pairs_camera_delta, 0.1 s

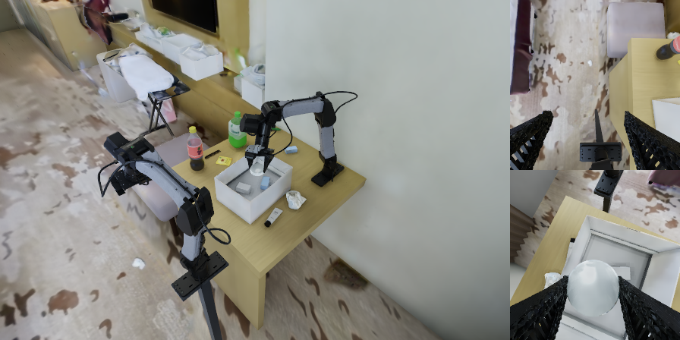R 11 -8 1235, -16 96 22, -92 -22 32, 63. L -422 51 1028, -33 41 85, 75 -43 50, 94. Camera 1040, 0 -74 -67

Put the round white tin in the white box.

R: position x=-27 y=+35 z=-8 rotation rx=-2.0 ry=-6.3 rz=-1.9 grip=-5 | L: position x=+0 y=+0 z=+0
